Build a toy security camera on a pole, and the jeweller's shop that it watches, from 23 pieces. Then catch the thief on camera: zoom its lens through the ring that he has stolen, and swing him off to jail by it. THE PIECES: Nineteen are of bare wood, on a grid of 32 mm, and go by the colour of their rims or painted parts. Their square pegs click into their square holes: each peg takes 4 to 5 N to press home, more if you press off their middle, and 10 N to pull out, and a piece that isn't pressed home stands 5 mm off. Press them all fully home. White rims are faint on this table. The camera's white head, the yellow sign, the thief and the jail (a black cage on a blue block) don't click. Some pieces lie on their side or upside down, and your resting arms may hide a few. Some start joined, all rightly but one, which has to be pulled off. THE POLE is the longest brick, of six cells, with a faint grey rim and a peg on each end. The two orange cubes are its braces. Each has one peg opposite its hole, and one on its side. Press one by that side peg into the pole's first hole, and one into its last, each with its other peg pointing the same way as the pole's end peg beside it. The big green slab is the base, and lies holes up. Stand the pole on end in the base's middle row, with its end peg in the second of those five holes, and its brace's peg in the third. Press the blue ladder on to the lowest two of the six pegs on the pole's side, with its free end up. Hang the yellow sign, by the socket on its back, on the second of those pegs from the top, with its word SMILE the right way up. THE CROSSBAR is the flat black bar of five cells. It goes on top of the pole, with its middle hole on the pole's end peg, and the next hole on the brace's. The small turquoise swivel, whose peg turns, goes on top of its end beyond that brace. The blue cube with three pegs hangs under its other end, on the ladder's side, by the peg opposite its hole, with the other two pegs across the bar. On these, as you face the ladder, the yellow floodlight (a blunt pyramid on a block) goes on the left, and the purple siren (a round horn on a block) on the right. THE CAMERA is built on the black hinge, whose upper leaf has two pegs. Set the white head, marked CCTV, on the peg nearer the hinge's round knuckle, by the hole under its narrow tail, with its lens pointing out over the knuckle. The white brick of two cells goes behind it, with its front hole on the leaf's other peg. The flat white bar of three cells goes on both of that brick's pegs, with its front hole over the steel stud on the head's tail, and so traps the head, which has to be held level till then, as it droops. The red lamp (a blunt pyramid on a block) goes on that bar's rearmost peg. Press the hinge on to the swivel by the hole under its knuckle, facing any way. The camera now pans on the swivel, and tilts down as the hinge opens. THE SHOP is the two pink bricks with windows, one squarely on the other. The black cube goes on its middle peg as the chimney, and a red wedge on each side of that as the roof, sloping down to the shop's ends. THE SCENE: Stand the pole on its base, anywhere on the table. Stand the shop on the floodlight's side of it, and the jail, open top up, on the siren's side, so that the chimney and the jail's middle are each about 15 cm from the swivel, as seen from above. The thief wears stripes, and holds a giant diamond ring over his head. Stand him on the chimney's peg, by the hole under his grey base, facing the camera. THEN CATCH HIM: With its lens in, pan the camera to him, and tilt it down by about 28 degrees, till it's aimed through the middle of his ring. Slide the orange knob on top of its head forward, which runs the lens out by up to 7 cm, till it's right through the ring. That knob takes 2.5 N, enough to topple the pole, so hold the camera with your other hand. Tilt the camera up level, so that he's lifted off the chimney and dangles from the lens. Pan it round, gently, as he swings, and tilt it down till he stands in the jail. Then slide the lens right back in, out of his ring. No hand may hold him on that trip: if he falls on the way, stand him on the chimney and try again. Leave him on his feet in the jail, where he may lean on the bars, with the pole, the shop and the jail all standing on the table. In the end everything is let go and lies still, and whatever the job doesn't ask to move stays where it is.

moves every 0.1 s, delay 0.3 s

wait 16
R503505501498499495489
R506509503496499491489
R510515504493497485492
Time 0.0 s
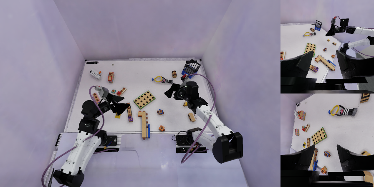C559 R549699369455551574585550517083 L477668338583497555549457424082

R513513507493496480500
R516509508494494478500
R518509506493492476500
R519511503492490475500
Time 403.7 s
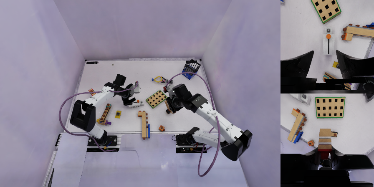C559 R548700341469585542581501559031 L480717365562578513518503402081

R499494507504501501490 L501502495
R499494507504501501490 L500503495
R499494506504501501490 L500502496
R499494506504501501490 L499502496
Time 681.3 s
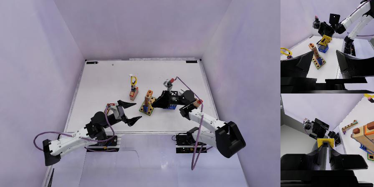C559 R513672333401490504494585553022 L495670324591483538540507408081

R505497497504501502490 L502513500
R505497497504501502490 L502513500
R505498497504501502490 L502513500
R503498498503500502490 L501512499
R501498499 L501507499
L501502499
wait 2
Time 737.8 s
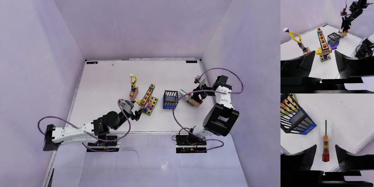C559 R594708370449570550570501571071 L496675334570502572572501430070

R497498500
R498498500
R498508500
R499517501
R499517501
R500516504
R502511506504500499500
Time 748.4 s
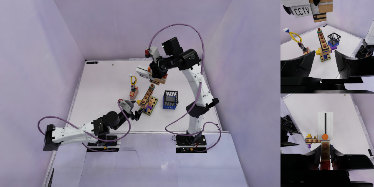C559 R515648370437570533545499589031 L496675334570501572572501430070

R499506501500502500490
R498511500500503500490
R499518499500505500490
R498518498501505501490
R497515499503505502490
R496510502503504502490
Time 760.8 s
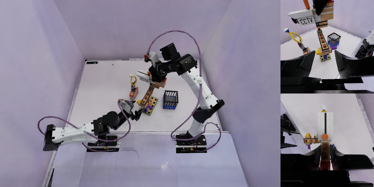C559 R515656369440573533548500588031 L496675334570501572572501430070

R497518504494500496490
R497517504495500496490
R497516504496500497490
R497514504496501497490
R497514504496500497490
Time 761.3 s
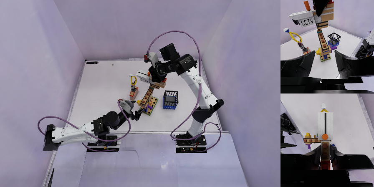C559 R516657369440574532548501588031 L496675334570501572572501430070

R497514504496500497490
R497514504496501497490
R497514504496501497490
R497514505496501497490
R497514505496500497490
R497514504496500497490
R497514504496500497490
R497514504496501497490
R497514504496501497490
R497514504496501497490
R497514504496501497490
R497514504496501497490
R497514504496501497490
R498512503497500497490
R498512503497500497490
R499512502496500497490
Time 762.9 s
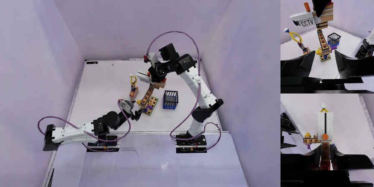C559 R515658369441574531548501588031 L496675334570501572572501430070

R499512501496501497490
R500512500496501497490
R500511500496501497490
R501509499497500497490
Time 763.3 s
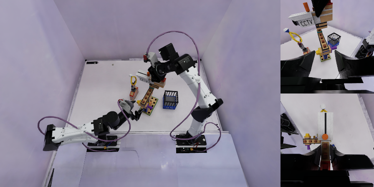C559 R515658370440574532548501588031 L496675334570501572572501430070

R501506498497500498490
R501506498497500498490
R503510497496501497490
R505513496495501495490
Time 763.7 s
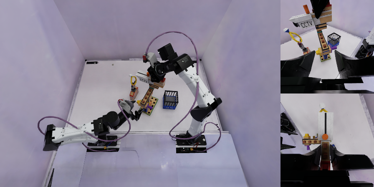C559 R514660371441575531548502588031 L496675334570501572572501430070

R507519494493501494490
R510524492491501492490
R510524492491501492490
R511528491490501492490
R513531489489501491490
R513531489489501491490
R514533488488501490490
R515535487487502489490
R516536486487502489490
R517538485486502488490
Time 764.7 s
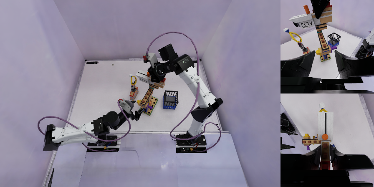C559 R515660371441574531548502588031 L496675334570501572572501430070

R518540484485502487490
R518540484485502487490
R518540485485502487490
R517538484485502487490
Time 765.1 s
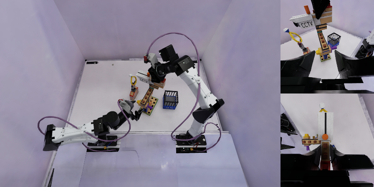C559 R515660370440573532548502588031 L496675334570502572572501430070

R517537485485502487490
R517537485485502487490
R517537485485502487490
R517537485485502487490
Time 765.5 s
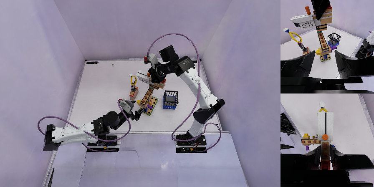C559 R515661370440573532548502588031 L496675334570502572572501430070

R517537485485502487490
R517537485485502487490
R517537485485502487490
R517537485485502487490
R512527489489501490490
R508517493493501494490
R504509496496501497490
R501502499499500499490
R501502499499500499540
R502503499499500499540
R502503499499500499540
R502503499499500499508
R502503499
R502503499
R502503499
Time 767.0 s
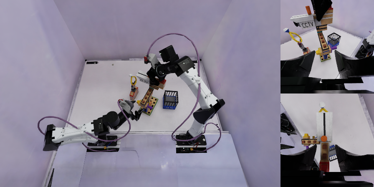C559 R515661370439573532548502588071 L496675334570502572572501430070

R502503499
R502503499
R506502495498500499500
R511500491497500499500
R516498486496499499500
R520495482496498499500
R521491479498498500500
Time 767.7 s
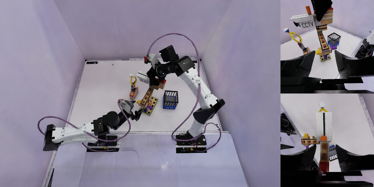C559 R516661371440573532548502588074 L496675334570502572572501430070

R522486476
R522479478502498504500
R521474481505498507500
R524468478507500513500
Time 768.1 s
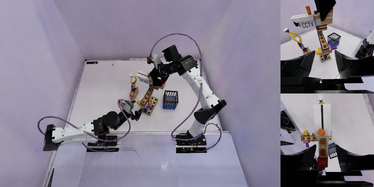C559 R520661369441575529549504587074 L496675334570502572572501430070

R526463473509501517500
R524459472513502521508
R519456476516503525508
R509465486516502526506
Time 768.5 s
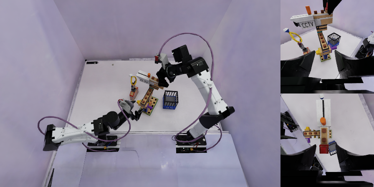C559 R528656364437571532550505586074 L496675334570502572572501430070

R501474497514502526500
R495482506512501524500
R494486509512500523500
R495486506513499522500
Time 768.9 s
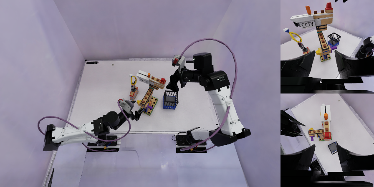C559 R538646355427552544554504584081 L496675334570502572572501430070

R498485502515498521500
R499484496516497520500
R500485494517497519500
R501491493516496517500
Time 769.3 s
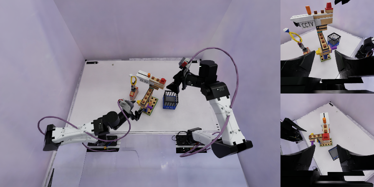C559 R539649357420534550556509583081 L496675334570502572572501430070

R501496493515497515500
R500502499513497512500
R498506503511498510500
R495510510509499509500
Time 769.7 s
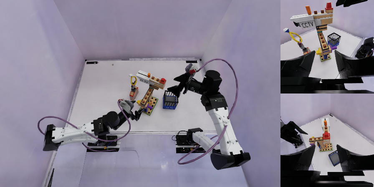C559 R540650355416514553554507584081 L496675334570502572572501430070

R493513514508499508500
R491512513507499508500
R490509512508499507500
R490502508507499506500
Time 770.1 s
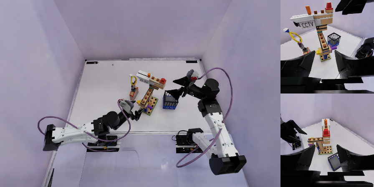C559 R540657355415504552552506585081 L496675334570502572572501430070

R490501507507500505500
R492501507506500505500
R494502507504501505500
R495504507503502505500
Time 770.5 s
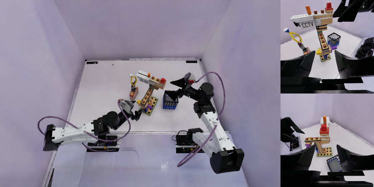C559 R538663358414498550550505586081 L496675334570502572572501430070

R495503506503502504500
R494502505503502504500
R495503505502502504500
R495504505502502505500
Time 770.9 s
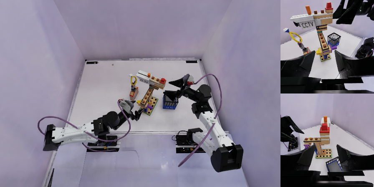C559 R536665359413494548548502588081 L496675334570502572572501430070

R497503505501502504500
R497502504501503504500
R497500504501503504500
R497500503500503504500
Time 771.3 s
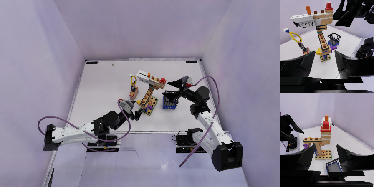C559 R535667359412491547547500588081 L496675334570502572572501430070

R498499504500503503500
R499498505499503503500
R500499505499503503500
R500500505498503502500
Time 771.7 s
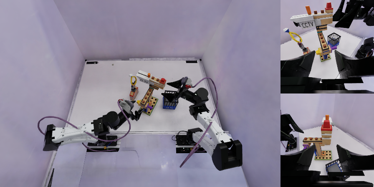C559 R534668358412489546547499588081 L496675334570502572572501430070

R499500504498503502500
R500501504498503502500
R500501504498503502500
R500500504498503502500
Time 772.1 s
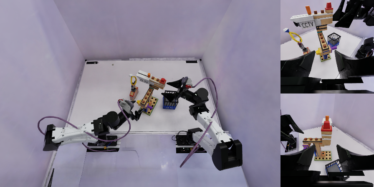C559 R534667359412488546547499588081 L496675334570502572572501430070

R499501504498503502500
R499501504498503502500
R500501504498503502500
R500501504498502502500
R500501504498502502500
R500501504498503502500
R500501504498502502500
R500500504498502502500
R500500504498502502500
R499500504498502502500
R500500504498502502500
R500500504498502502500
R500500503498502502500
R500500503498502502500
R500500504498502502500
R500500503498502502500
R491498508498502503500
R483496512498501503500
R483495513498501503500
R484489515500502503500
R486480515503504503500
R485477514505504504500
R489481512504504503500
